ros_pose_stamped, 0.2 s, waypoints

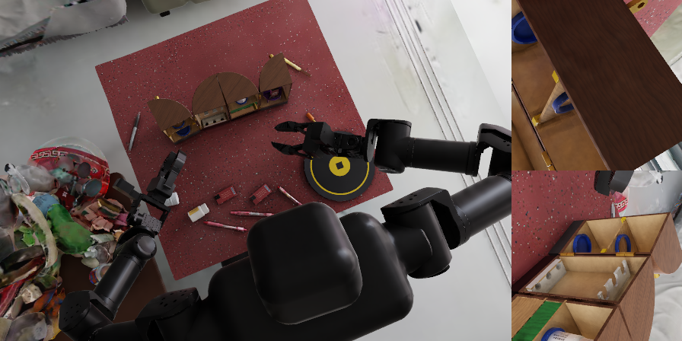R 348 -112 200, 52 71 -47, 81 -59 0, 39. L 431 182 114, 70 -68 -22, -25 -51 82, 53. Camera 138 42 1349, 12 -5 -99, -38 -92 0
right_pose: {position: {x: 0.3484, y: -0.1119, z: 0.2001}, orientation: {x: -0.764, y: -0.387, z: -0.459, w: 0.234}}
right_gripper: {position: 0.0390}
left_pose: {position: {x: 0.4310, y: 0.1822, z: 0.1136}, orientation: {x: 0.775, y: 0.088, z: 0.394, w: 0.486}}
left_gripper: {position: 0.0533}

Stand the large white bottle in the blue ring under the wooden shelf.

right_pose: {position: {x: 0.3482, y: -0.1118, z: 0.2000}, orientation: {x: -0.765, y: -0.388, z: -0.459, w: 0.233}}
right_gripper: {position: 0.0389}
left_pose: {position: {x: 0.4248, y: 0.1921, z: 0.1117}, orientation: {x: 0.803, y: 0.015, z: 0.378, w: 0.459}}
left_gripper: {position: 0.0543}
